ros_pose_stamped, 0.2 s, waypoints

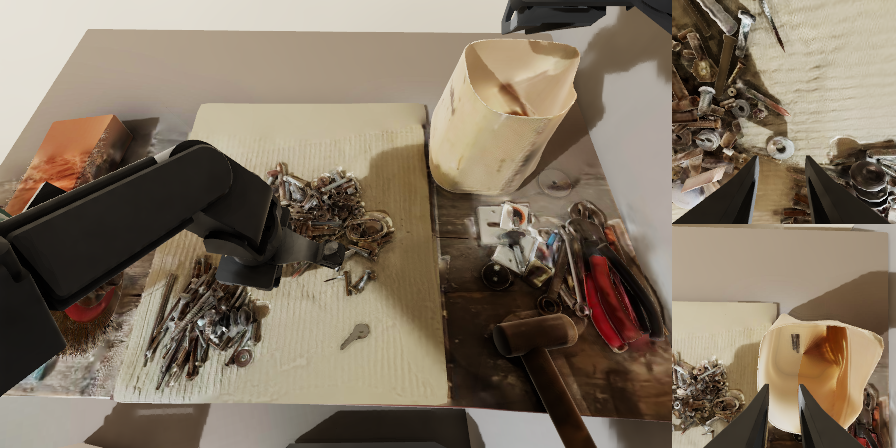R 698 -86 265, 44 1 -90, 2 -100 0, 22. L 511 196 32, 1 -2 -100, -99 17 -1, 36. Camera 355 109 507, 42 -2 -91, 0 -100 1
right_pose: {position: {x: 0.6979, y: -0.0865, z: 0.2651}, orientation: {x: -0.974, y: -0.010, z: -0.227, w: 0.004}}
right_gripper: {position: 0.0221}
left_pose: {position: {x: 0.5108, y: 0.1964, z: 0.0324}, orientation: {x: 0.645, y: -0.764, z: 0.010, w: 0.002}}
left_gripper: {position: 0.0358}

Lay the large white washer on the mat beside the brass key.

right_pose: {position: {x: 0.6979, y: -0.0864, z: 0.2652}, orientation: {x: -0.974, y: -0.010, z: -0.226, w: 0.004}}
right_gripper: {position: 0.0228}
left_pose: {position: {x: 0.5101, y: 0.2001, z: 0.0204}, orientation: {x: 0.622, y: -0.783, z: 0.001, w: 0.000}}
left_gripper: {position: 0.0345}
